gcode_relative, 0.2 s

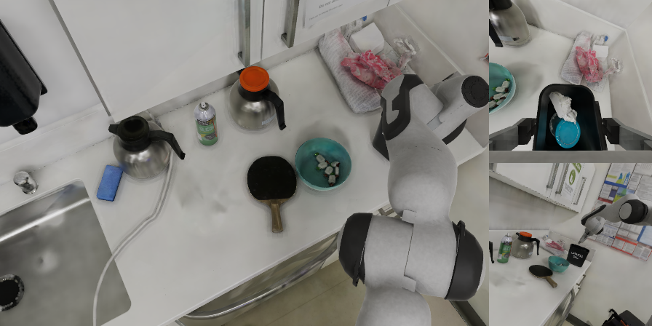R 741 -267 232, 45 5 -89, 57 -78 24, 78. Camera 84 206 1212, 46 0 -89, -2 -100 -1

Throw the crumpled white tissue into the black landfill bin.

G91 G1 X-20.7 Y16.1 Z21.2
